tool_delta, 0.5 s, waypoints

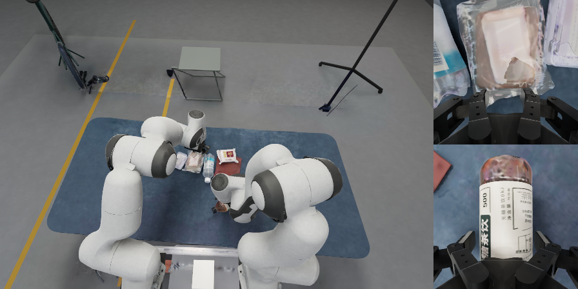R 96 1131 416, 19 97 13, 50 2 -87, 81. L -74 1141 710, -1 100 -2, -95 0 33, 42. Camera 1162, 2 83 56, 100 -3 0

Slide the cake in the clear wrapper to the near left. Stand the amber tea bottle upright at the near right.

R506503502498503499448 L618500494500498515499
